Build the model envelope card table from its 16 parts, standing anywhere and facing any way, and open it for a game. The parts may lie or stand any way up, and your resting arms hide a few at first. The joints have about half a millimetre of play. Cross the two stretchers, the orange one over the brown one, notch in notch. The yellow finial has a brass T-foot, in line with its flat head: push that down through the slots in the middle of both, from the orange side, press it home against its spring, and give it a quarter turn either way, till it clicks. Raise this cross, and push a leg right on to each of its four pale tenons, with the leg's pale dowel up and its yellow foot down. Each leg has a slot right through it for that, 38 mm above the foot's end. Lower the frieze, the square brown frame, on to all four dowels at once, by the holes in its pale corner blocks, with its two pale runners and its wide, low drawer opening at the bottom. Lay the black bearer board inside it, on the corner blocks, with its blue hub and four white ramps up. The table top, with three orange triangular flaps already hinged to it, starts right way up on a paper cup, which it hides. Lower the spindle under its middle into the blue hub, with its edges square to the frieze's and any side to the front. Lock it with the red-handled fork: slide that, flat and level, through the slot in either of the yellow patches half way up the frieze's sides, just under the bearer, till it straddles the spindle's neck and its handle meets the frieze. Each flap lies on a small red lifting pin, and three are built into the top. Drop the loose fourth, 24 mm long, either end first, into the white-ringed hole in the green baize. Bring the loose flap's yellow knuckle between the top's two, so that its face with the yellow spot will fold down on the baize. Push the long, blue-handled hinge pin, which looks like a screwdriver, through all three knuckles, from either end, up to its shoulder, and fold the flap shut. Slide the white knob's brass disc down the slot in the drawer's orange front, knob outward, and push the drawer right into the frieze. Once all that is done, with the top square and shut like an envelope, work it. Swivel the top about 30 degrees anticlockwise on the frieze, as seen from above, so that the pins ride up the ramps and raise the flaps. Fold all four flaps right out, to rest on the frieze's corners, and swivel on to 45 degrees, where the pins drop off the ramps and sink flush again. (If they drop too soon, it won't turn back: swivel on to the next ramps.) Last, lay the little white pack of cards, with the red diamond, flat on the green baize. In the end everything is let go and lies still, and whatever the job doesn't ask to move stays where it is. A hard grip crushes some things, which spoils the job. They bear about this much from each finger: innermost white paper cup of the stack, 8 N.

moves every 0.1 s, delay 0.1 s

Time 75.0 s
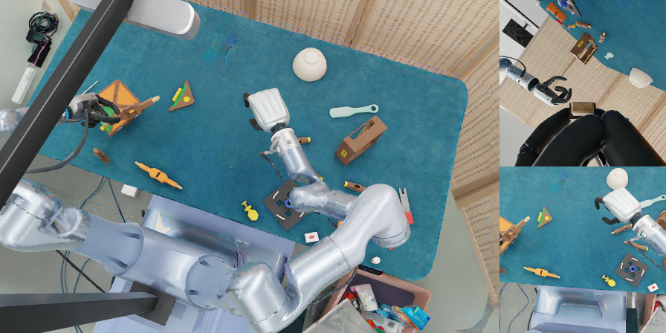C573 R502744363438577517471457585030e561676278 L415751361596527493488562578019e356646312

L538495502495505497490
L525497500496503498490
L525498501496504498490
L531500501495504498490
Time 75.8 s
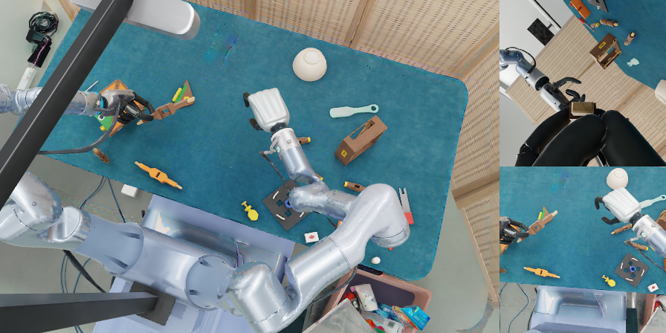C573 R502744363438576518471457586030e561676278 L438749361596520481499571570019e370645326

L540500499495505498490
L526500499496504499490
L526502498496504499490
L531503500495503499490
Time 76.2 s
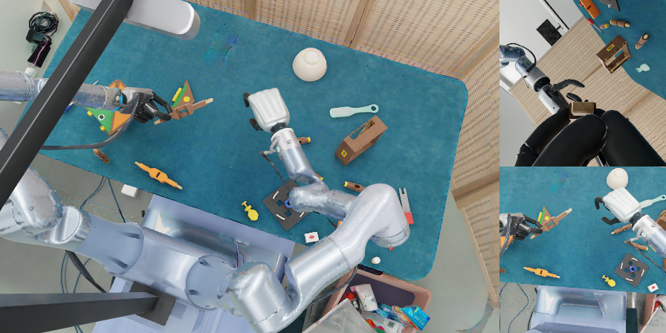C573 R502744363438576518471457586030e561676278 L450749361595517475504575566019e378646332

L539503498494504498490
L525502499496503499490
L525505498495504499490
L530506499494504499490
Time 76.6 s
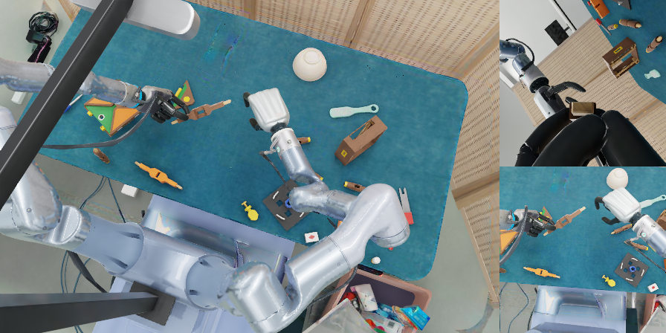C573 R502744363438576518471457586030e561676278 L461751361594514469508579560019e386649337

L535506497494504499490
L527504497496503499490
L520506498496503500490
R496499499 L519506499496502499490
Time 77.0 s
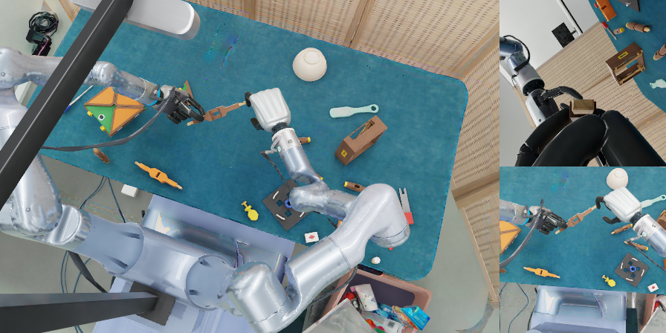C573 R503744363438577518472457586030e561676278 L471754360592512464511583554019e393654341

R495499498 L519504501497501498490
R494500497 L518501503498501498490
R493500497500497500500 L517499504
R492500496499497500500 L516498505499500498490
